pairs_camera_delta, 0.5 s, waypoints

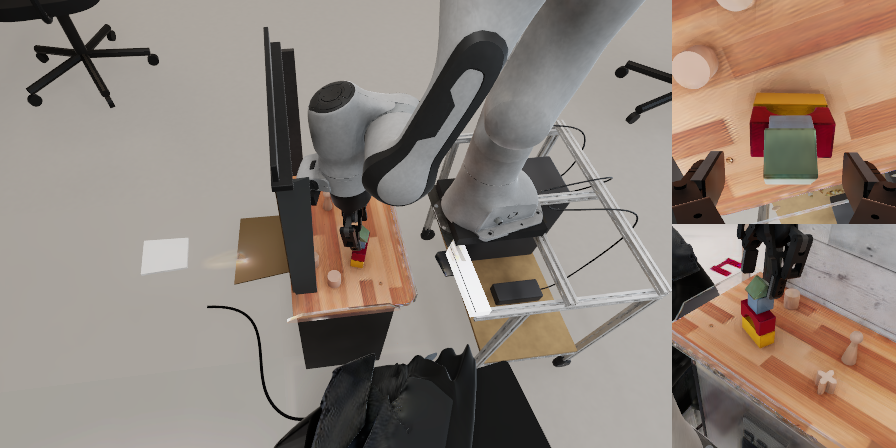R 46 13 857, 16 60 79, 20 -80 57, 66. Camera 819, 1 -57 -82

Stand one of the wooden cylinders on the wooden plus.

position x=+0 y=-34 z=-48 rotation rx=+0.3 ry=+8.1 rz=+12.7 grip=-1
